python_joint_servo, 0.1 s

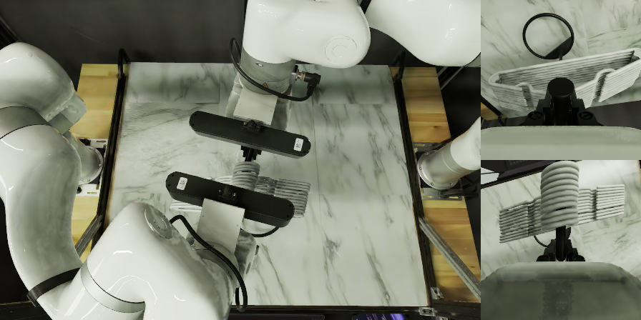R joints 1 18 -111 19 87 -77, -84 43 373, -30 7 -95, 26 97 0, 12. L joints -40 16 -109 25 103 -113, -237 83 367, 42 -12 -90, 26 97 0, 12. Camera -321 66 970, 34 0 -94, 1 -100 1
right.servo_j([0.023, 0.319, -1.938, 0.328, 1.523, -1.335])
right.gripper.move(0.012)
left.servo_j([-0.702, 0.287, -1.902, 0.430, 1.791, -1.975])
left.gripper.move(0.012)

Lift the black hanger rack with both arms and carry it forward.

right.servo_j([0.038, 0.322, -1.884, 0.327, 1.461, -1.340])
right.gripper.move(0.000)
left.servo_j([-0.715, 0.259, -1.805, 0.424, 1.734, -2.012])
left.gripper.move(0.000)
